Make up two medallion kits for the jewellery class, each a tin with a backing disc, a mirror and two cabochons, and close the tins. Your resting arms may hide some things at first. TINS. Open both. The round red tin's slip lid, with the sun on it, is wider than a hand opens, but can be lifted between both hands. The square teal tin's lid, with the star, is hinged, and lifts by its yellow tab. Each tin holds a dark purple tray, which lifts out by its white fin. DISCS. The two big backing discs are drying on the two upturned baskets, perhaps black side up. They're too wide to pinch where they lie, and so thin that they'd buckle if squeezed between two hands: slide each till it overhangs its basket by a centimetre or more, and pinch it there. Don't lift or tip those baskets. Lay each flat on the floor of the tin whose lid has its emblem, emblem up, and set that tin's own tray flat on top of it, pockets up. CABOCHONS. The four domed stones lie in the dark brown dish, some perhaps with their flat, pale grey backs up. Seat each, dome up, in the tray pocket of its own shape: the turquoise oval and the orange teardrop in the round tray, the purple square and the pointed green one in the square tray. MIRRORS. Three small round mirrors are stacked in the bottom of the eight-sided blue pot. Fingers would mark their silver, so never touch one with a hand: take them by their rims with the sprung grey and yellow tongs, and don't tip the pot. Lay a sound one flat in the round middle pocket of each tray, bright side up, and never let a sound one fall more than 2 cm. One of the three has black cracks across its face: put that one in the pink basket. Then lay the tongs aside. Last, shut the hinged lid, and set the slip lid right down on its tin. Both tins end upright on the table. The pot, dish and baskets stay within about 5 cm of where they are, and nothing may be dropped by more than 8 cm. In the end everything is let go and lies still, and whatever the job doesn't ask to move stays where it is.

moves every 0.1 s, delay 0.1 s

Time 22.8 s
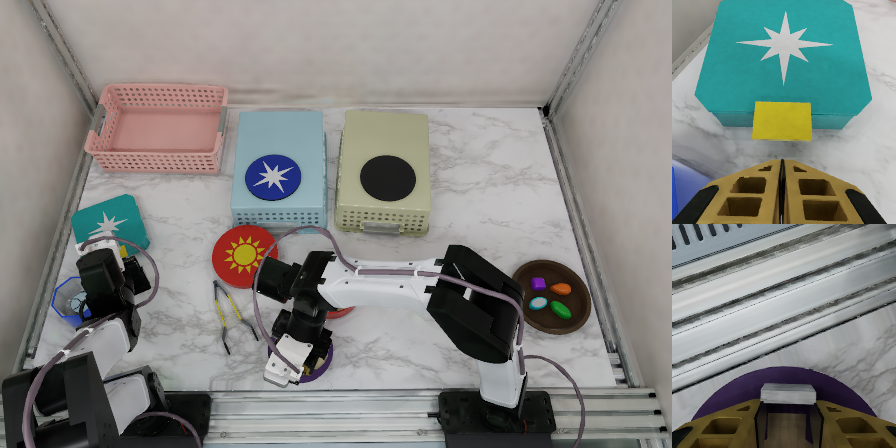C559 R484725306473587459408489537025 L395726363468557576592500539000

R500498499
hold
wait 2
R501508499498500498490 L497496509507500502500
R501517499497500495490 L493492518514500505500
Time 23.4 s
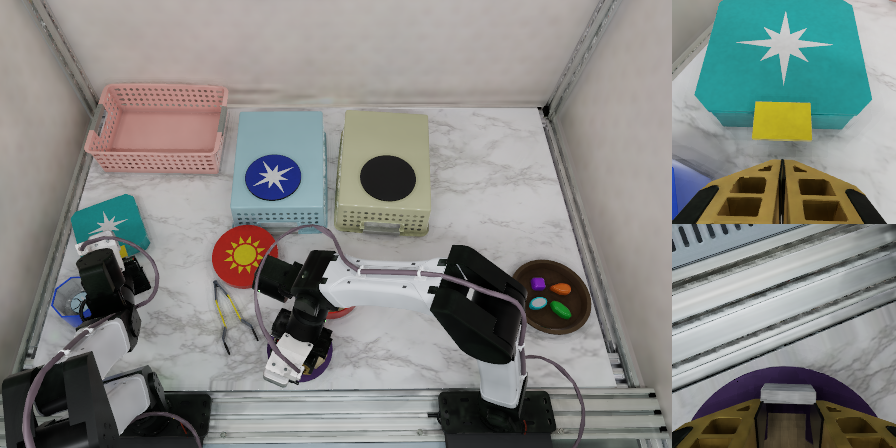C559 R484724306473587459408488537025 L395726363468557576592500539000

R501524499497500493490 L493503517512500504500
R500532499496500491490 L493507516511500504500
R499531499496500492490 L493505516508501502500
R497526500497500493490 L493503518505501501500
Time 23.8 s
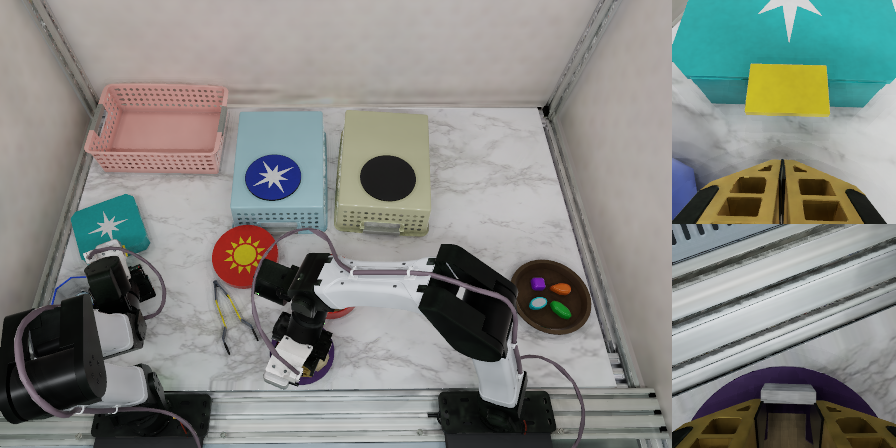C559 R485729306477588457407494537025 L394737363468560573592501539000

R495515502498500497490 L491494523505501501500
R494510502 L492496525503502500500
R495508502499500499518 L496500514498502498500
R495508501499500499518 L500503503493501497500
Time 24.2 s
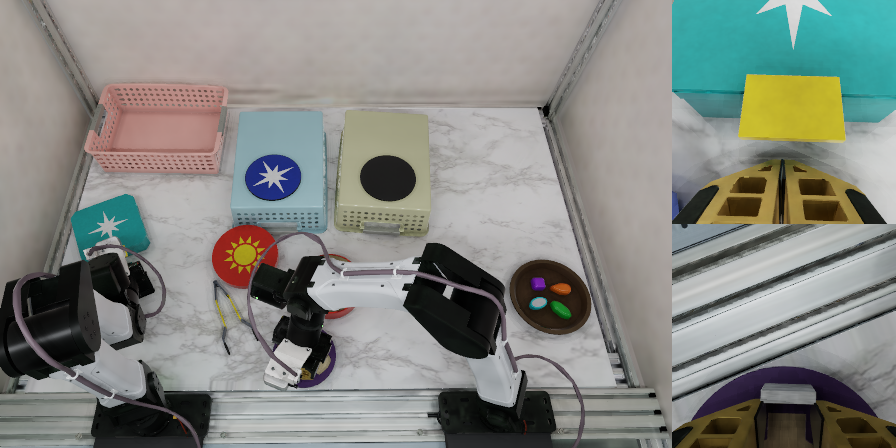C559 R486732305480588456407497537026 L392739367468559574592501539000

R495503501499500500516 L503499495490501496500
R495498501500500501500 L505494491488501495500
R496492501501500503500 L503481494490501495500
R496486501501500504500 L501470500492501496500
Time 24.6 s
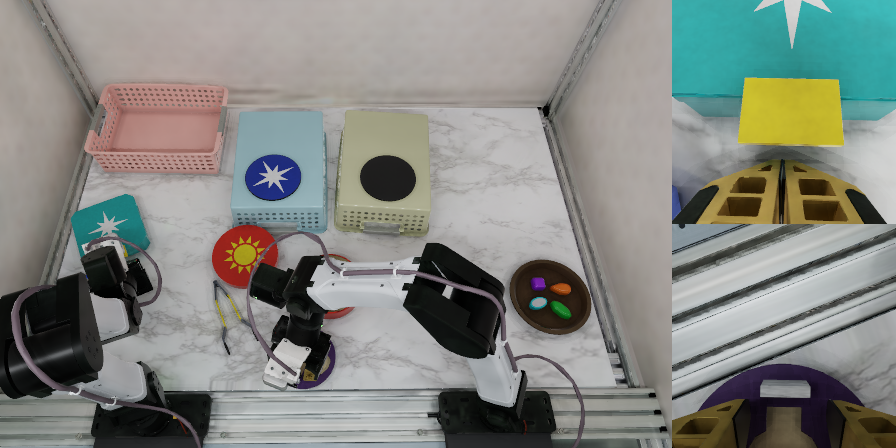C559 R485732306480588456407497537042 L392738366470565569592501539000

R497480502502500506500 L498461509494501496500
R497476502504500507500 L497457513495501496500
R497478521507505506500 L494453520496501497500
R497486540509509504500 L491447525
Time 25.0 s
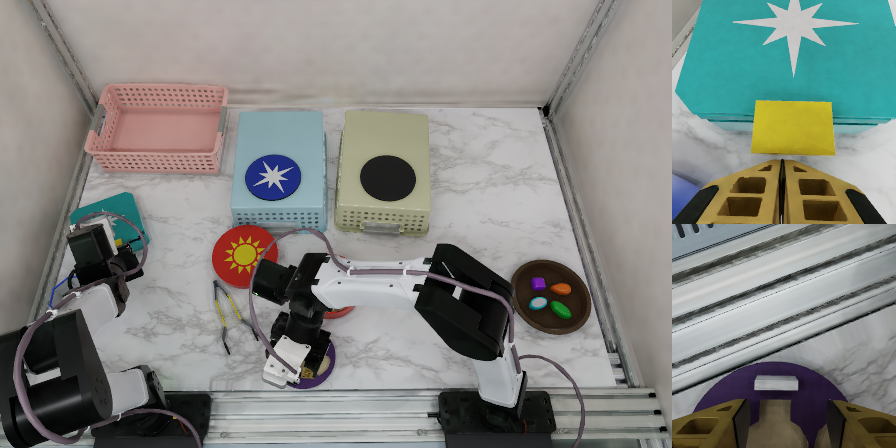C559 R484727306475587458407491537042 L391728368471570565592501539000

R499492557511514502500 L489447530
R498492566513516502500 L487451533500501498500
R498490568515516502500 L486460536498501497500
R499490567515516501500 L486468536497501496500
